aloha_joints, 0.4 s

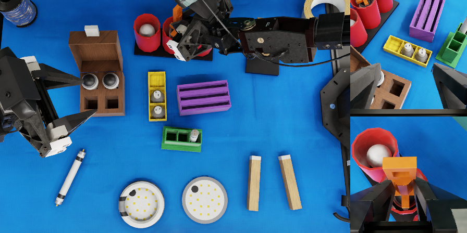R joints -13 8 27 -64 22 81, 178 -13 126, 48 57 -67, 76 -65 0, 17. L joints -29 -32 48 58 52 -84, -18 154 235, 35 -74 -57, -90 -43 0, 52. Camera -145 21 757, 17 -4 -98, -1 -100 4
[-0.514, -0.551, 0.834, 1.017, 0.906, -1.466, 0.85, -0.219, 0.145, 0.472, -1.109, 0.380, 1.412, 0.27]

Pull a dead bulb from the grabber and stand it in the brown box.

[-0.514, -0.551, 0.834, 1.017, 0.906, -1.466, 0.87, -0.218, 0.127, 0.456, -1.094, 0.387, 1.382, 0.00]
